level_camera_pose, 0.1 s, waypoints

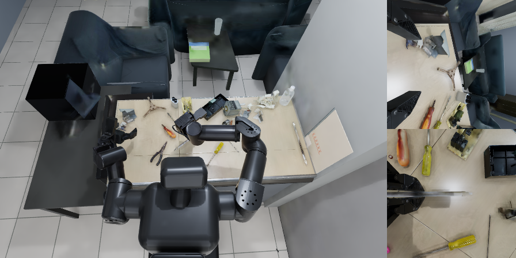R 7 1196 583, 11 99 9, 64 -1 -76, 11. L -350 1146 631, 24 59 77, 95 0 -30, 103. Camera 1260, 2 88 47, 100 -2 0
R502799396511599509564499424011 L413787408524559577595500470103

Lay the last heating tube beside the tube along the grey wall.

R515799394511599509564500423002
